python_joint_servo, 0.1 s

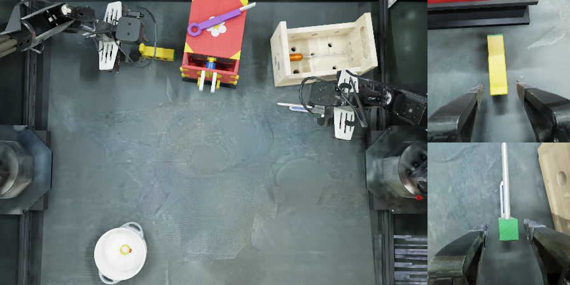R joints -48 -12 64 49 23 -83, 142 -256 41, 5 44 -90, 99 -13 -1, 39. L joints 59 17 31 -60 40 112, 283 160 43, -7 -62 -78, -99 12 -1, 39. Camera 3 4 952, 7 -2 -100, 0 -100 2
right.servo_j([-0.838, -0.203, 1.123, 0.859, 0.407, -1.454])
right.gripper.move(0.039)
left.servo_j([1.025, 0.293, 0.541, -1.040, 0.691, 1.946])
left.gripper.move(0.039)

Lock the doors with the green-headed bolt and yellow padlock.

right.gripper.move(0.035)
left.servo_j([1.025, 0.294, 0.540, -1.040, 0.691, 1.946])
left.gripper.move(0.035)
